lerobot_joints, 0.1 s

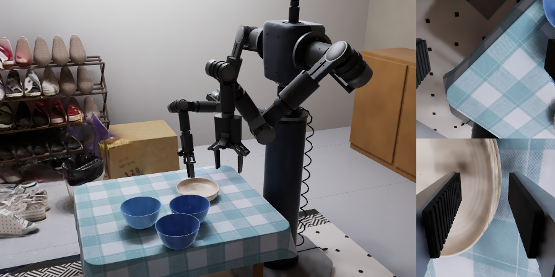R joints -78 81 75 -91 33 93 19, 413 -146 64, 1 38 -93, -1 -93 -38, 34. L joints -130 -106 88 -104 23 145 -32, 458 412 331, -4 -1 -100, 67 -74 -2, 74. Camera 997 1671 944, -33 -88 -34, -94 35 0
{"right_j1.pos": -78.3, "right_j2.pos": 80.7, "right_j3.pos": 74.5, "right_j4.pos": -91.2, "right_j5.pos": 33.4, "right_j6.pos": 93.3, "right_j7.pos": 18.5, "right_grip.pos": 45, "left_j1.pos": -130.1, "left_j2.pos": -105.6, "left_j3.pos": 87.7, "left_j4.pos": -103.8, "left_j5.pos": 22.8, "left_j6.pos": 144.7, "left_j7.pos": -32.2, "left_grip.pos": 99}

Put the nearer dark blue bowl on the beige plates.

{"right_j1.pos": -78.1, "right_j2.pos": 80.5, "right_j3.pos": 74.8, "right_j4.pos": -92.5, "right_j5.pos": 33.8, "right_j6.pos": 94.6, "right_j7.pos": 19.0, "right_grip.pos": 47, "left_j1.pos": -129.5, "left_j2.pos": -106.2, "left_j3.pos": 87.7, "left_j4.pos": -103.7, "left_j5.pos": 22.6, "left_j6.pos": 143.9, "left_j7.pos": -32.4, "left_grip.pos": 47}
